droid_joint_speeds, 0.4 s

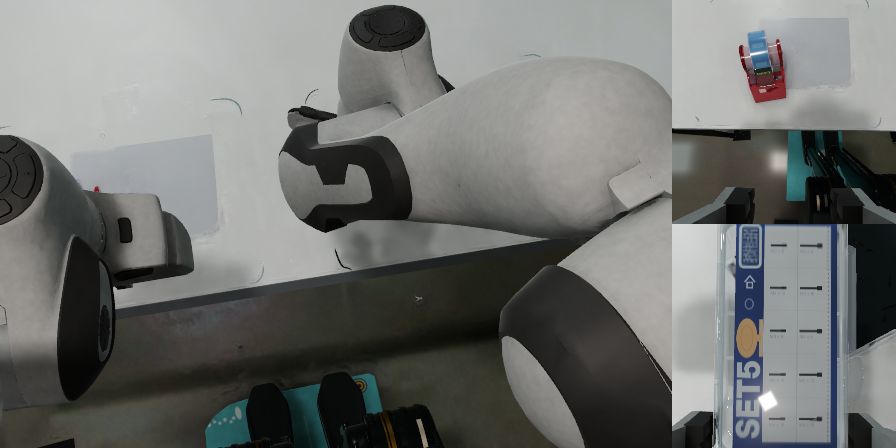R joints 25 44 -9 -101 12 144 83, 625 -67 51, -1 1 -100, -48 -87 0, 72. L joints 0 5 -2 -146 2 162 42, 496 237 180, 21 0 -98, 1 -100 0, 41. Camera 122 71 905, 48 -9 -87, -18 -98 0

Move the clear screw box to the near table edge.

[0.19, 0.09, -0.12, 0.13, 0.14, -0.06, 0.72, 0.17, 0.00, 0.00, 0.00, 0.00, 0.00, 0.00, 0.00, 0.46]
